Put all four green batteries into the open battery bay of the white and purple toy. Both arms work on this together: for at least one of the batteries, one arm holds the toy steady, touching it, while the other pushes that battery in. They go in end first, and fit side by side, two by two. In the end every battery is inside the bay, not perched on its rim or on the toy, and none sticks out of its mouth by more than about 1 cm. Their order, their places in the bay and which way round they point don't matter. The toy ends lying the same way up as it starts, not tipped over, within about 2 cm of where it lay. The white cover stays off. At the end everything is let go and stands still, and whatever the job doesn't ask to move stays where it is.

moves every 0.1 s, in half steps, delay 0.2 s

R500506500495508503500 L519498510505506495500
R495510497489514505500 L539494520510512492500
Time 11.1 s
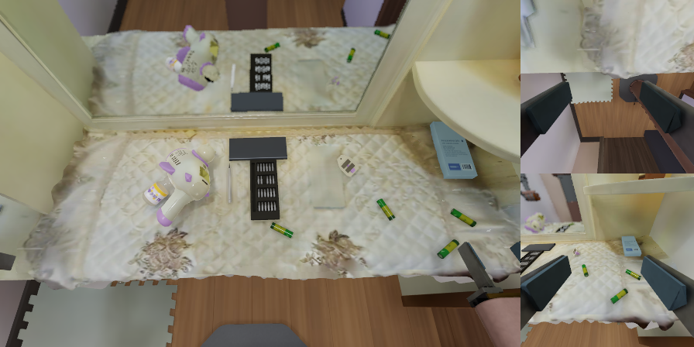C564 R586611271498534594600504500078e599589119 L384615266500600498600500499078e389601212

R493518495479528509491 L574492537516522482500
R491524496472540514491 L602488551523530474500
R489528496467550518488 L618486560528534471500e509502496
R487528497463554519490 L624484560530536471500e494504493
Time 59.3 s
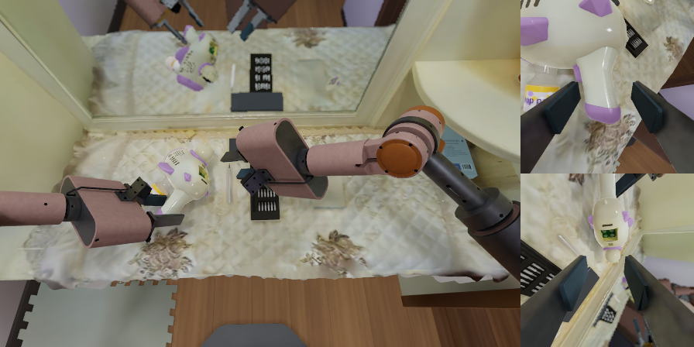C564 R484616311430564530446424537040e598584238 L452629293557579524568472432059e380603205

L491436467
L496448472
L498462482
L500482490
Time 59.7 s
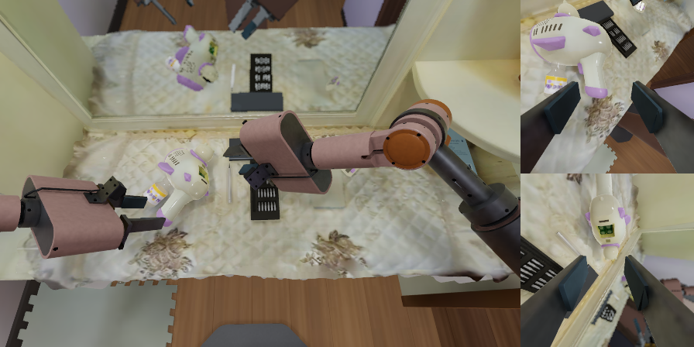C564 R484615312429564530447424538040e598584238 L448617287557579525568472432059e378603206

L501496496
hold
hold
hold
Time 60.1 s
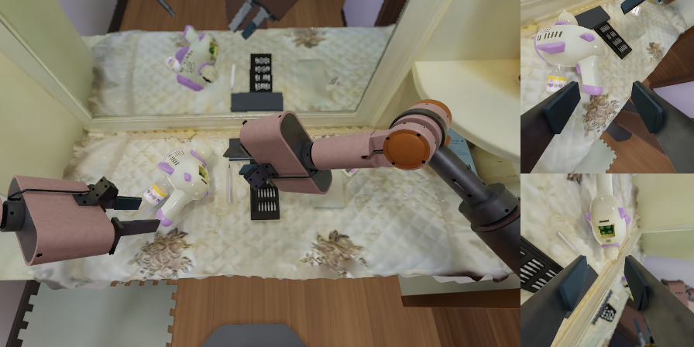C564 R484615312429564530447424538040e598584238 L448613286557579525568472432059e378603207

hold
hold
hold
hold
hold
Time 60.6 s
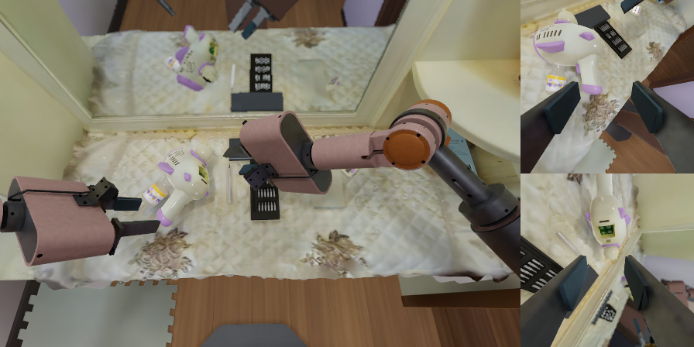C564 R484615312429564530447424538040e598584238 L448614285557579525568472432059e378603207

hold
hold
hold
hold
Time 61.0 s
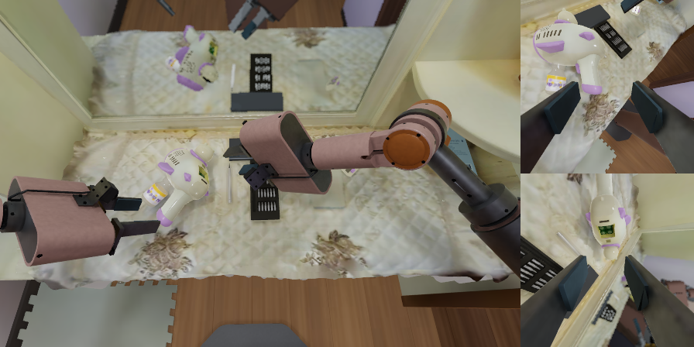C564 R484615312429564530447424538040e598584238 L448614285557579525568472432059e377603207

done
